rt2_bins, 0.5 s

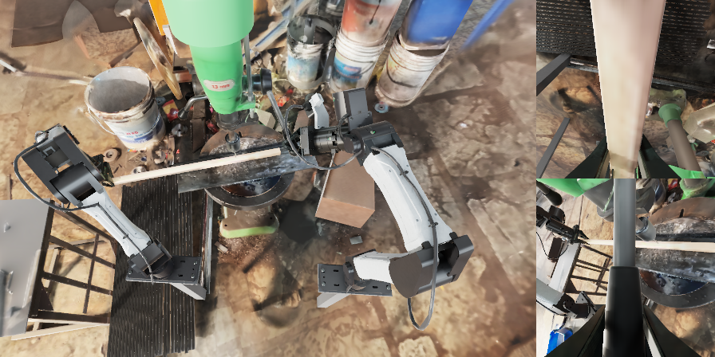R 266 -69 294, 27 77 -58, 49 -63 -60, 27. L 269 523 20, 2 -19 -98, 96 29 -3, 19. Camera -172 -37 901, 48 3 -88, 6 -100 0

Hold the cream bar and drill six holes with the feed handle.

0 127 128 128 131 130 131 255 127 129 128 128 128 128 255
